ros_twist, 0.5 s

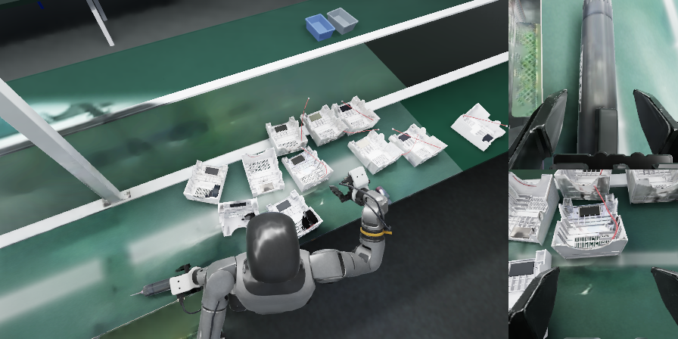R 298 -277 164, 72 31 -62, 36 -93 -5, 82. L 20 308 39, 1 74 -67, 93 23 27, 60. Camera -120 49 1053, 48 -2 -87, -5 -100 -1

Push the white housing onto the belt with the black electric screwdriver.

right_twist: {linear: {x: 0.000, y: 0.000, z: 0.000}, angular: {x: 0.00, y: 0.00, z: 0.00}}
right_gripper: {position: 0.082}
left_twist: {linear: {x: 0.006, y: -0.005, z: -0.024}, angular: {x: -0.01, y: 0.00, z: 0.01}}
left_gripper: {position: 0.000}
